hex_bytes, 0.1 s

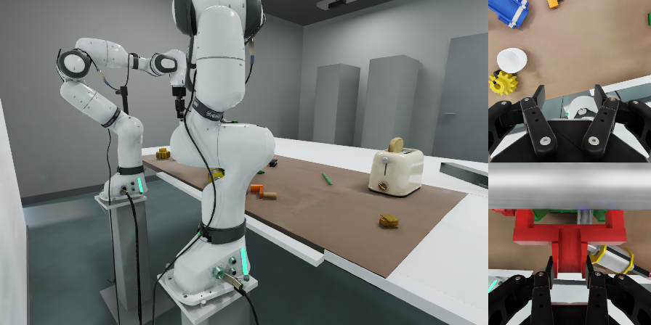R -136 163 1137, -4 100 -1, 66 2 -75, 39. L -357 55 1420, -1 100 0, 41 0 -91, 67. Camera 327, 0 22 98, 100 0 0

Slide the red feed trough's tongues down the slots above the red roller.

80C8007F78058267F9FFF80080080080080080038E
